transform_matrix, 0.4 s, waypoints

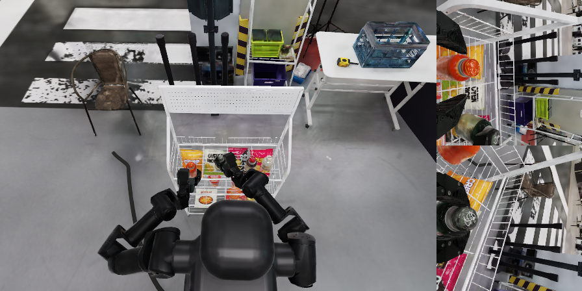R 570 64 131, 76 41 -50, 48 -88 0, 35. L 472 222 165, 87 -2 -50, -2 -100 0, 66. Camera -81 36 1362, 51 3 -86, 5 -100 -1
right matrix: 0.441 0.479 0.759 0.570 0.240 -0.878 0.414 0.064 0.865 -0.001 -0.502 0.131; gripper: 0.035
left matrix: 0.498 -0.023 0.867 0.472 -0.015 -1.000 -0.017 0.222 0.867 -0.004 -0.498 0.165; gripper: 0.066

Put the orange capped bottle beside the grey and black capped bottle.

right matrix: 0.432 0.486 0.760 0.572 0.243 -0.874 0.420 0.069 0.868 0.003 -0.496 0.121; gripper: 0.014
left matrix: 0.499 -0.013 0.866 0.472 -0.010 -1.000 -0.009 0.234 0.866 -0.004 -0.499 0.162
